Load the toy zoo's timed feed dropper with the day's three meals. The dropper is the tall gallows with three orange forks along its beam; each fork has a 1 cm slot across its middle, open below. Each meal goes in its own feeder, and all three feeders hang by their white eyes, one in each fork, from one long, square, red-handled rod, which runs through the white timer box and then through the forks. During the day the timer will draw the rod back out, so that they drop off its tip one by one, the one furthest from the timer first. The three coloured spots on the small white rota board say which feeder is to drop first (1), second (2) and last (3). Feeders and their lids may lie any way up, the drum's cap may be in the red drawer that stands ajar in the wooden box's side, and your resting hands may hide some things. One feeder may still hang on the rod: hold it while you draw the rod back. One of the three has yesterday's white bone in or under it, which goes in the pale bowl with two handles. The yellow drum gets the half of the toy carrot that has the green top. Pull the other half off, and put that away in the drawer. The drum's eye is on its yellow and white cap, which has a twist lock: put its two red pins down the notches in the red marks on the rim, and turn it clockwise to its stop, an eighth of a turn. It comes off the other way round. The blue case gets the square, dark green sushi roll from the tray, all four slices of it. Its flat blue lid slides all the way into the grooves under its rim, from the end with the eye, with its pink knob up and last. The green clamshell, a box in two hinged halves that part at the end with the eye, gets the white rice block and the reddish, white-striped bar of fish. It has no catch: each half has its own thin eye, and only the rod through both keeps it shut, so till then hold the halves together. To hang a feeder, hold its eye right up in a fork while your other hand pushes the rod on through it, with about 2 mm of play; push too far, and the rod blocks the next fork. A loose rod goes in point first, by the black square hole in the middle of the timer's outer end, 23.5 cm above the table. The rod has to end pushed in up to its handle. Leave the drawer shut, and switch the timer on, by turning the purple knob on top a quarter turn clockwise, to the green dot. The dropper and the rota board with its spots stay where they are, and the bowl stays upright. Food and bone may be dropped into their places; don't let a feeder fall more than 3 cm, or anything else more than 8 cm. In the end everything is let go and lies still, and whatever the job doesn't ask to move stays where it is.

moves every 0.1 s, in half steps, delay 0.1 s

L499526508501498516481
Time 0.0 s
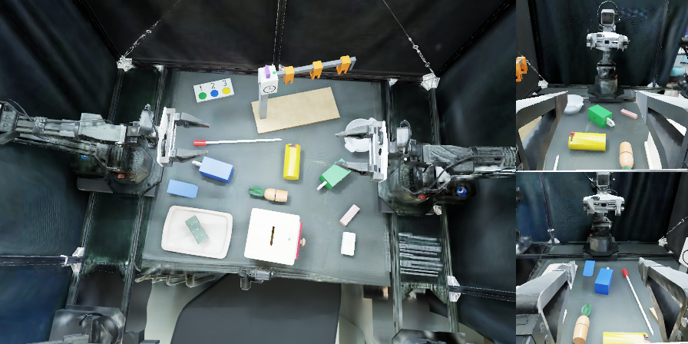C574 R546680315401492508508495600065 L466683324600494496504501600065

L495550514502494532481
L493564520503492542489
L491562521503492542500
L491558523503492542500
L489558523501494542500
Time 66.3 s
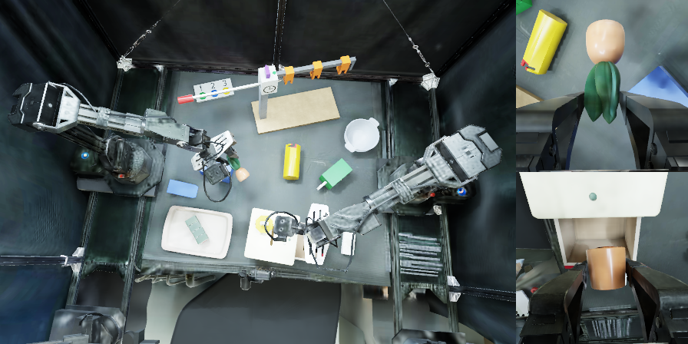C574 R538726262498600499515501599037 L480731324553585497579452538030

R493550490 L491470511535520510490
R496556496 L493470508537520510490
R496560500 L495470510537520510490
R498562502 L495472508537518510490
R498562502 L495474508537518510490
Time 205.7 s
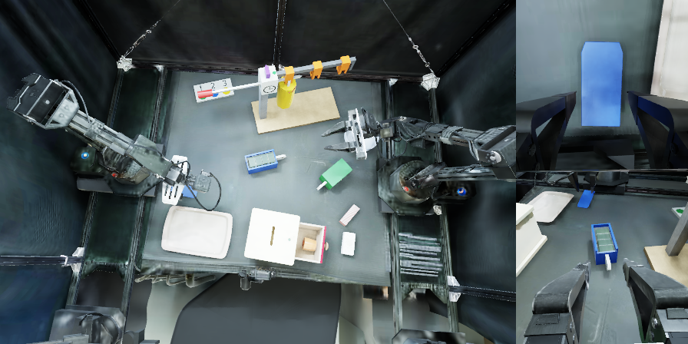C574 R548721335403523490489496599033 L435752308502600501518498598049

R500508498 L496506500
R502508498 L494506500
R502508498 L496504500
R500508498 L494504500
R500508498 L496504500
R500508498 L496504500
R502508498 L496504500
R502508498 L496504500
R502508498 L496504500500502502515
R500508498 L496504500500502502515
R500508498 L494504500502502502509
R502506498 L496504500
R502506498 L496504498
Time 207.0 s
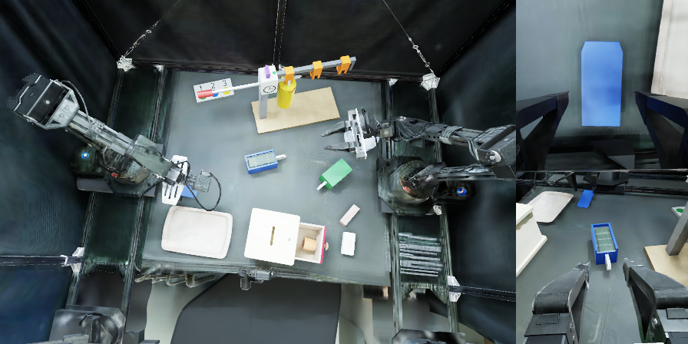C574 R548721335403523490489496599033 L435752308502600501518498598064

R502506498 L496504498
R502506498 L496514500
R502506498 L496526500
R502506498 L494524500
R500506498 L494524500
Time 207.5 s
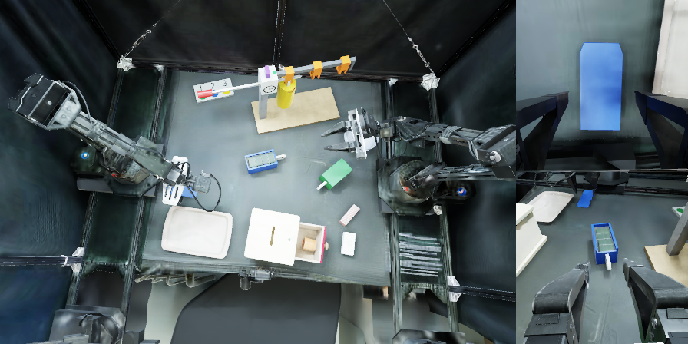C574 R548721335403523490489496599033 L435754307502600501519498598064

R500506498 L494526500
R500506498 L494526500
R502506500 L492518501
R502506498 L492516501
R502506498 L492520501
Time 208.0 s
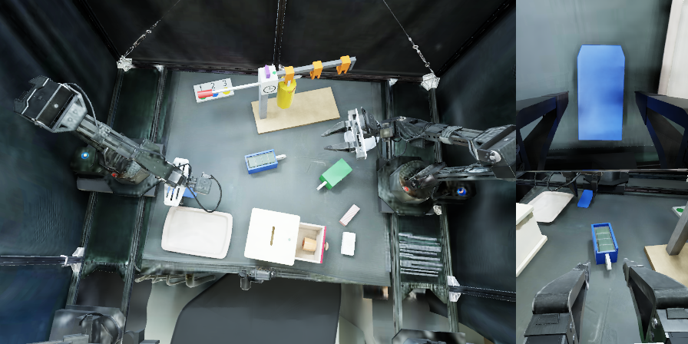C574 R548721335403523490489496599033 L435757307502600501518498598064

R502506498 L494522502
R500506498 L494522502
R500506498 L494516502
R502506498 L494510502
R502506498 L492506503
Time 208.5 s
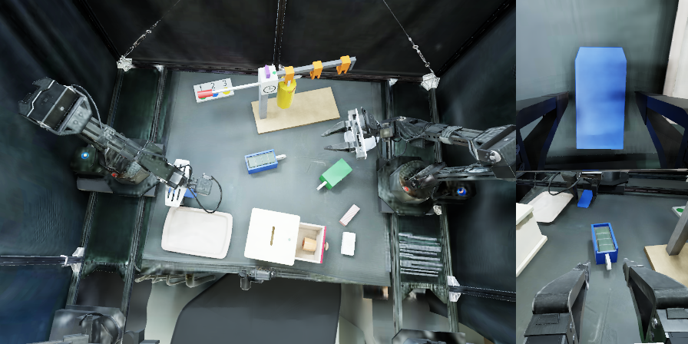C574 R548721335403523490489496599033 L435760307502600501518498598064

R502506498 L494506502
R502506498 L494506502
R502506498 L494506502
R502506498 L492506503
R500506498 L492506503
R500506498 L494504500
R502506498 L494504500
R502506498 L494504500
R502506498 L496502500
R500504498 L496502500
R502506498 L496502500
R502506498 L496502500
R502506498 L494504500
R502506498 L494504500
R500504498 L496502500
R502506498 L496502500
R502506498 L496502500500500502460
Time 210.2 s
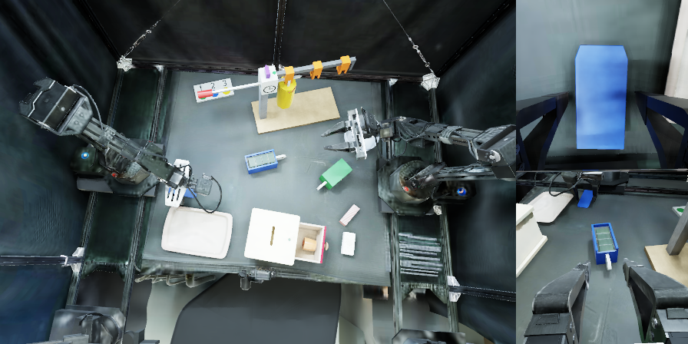C574 R548721335403523490489496599033 L435761307502600502519498598064

R502506498 L496502500500500502460
R502506498 L496502500500500502460
R502506498 L496502500500502502460
R500504498 L496502500500502502460
R500504498 L496502500500500502460
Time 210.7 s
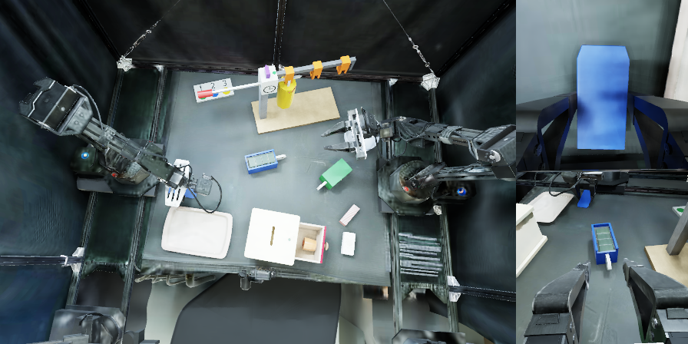C574 R548721335403523490489496599033 L435761307502600502519498598043

R500504498 L496502500
R500504498 L496502500
R502506498 L496502500
R500504498 L496502500
R500504498 L496502500
R502506498
R502506498
R500504500
R500504498
R502504496
R502504498
R500504498
hold
R481490489499504516500 L498482502
R461478480498508530500 L500462500
R444472470496510538500 L506446500
R436470470497510540500 L520438495497502492490
R434468472497512540500 L548440497494500476490
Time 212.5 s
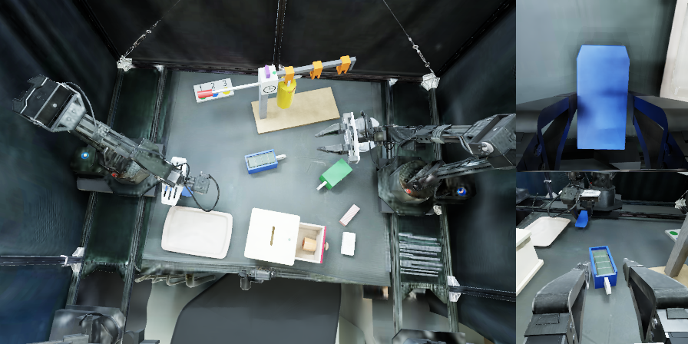C574 R540717333400505495495494600033 L432756308498600503519498598043

R432468476497512540500 L574444499492500462490
R455478485498508526500 L564462498492498468490
R459476487500508528500 L570462502492498464490
R455472485500512534500 L582456503491498458490
R465478478502506526500 L568462504494498466490
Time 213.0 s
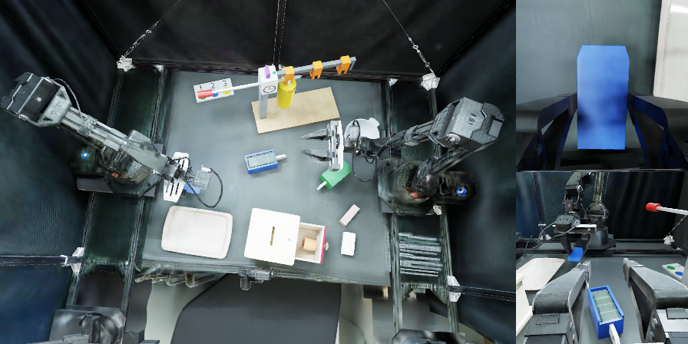C574 R528711330402479504505496600033 L442748309517598498518499598043

R468480474502508526500 L570458506494498464490
R471478478502512532500 L581450507493498458490
R476480475502508526500 L567458506494498466490
R475482482501504516500 L567452508494498464490
R470480494503504510500 L575446511493498458490
